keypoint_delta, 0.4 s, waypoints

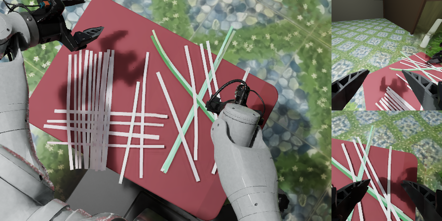R 183 1108 224, 14 91 40, 94 0 -33, 79. L -181 916 407, 68 58 45, 56 0 -83, 79. Camera 1172, 0 98 19, 100 0 0

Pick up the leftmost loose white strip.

R512554504550500482452499516
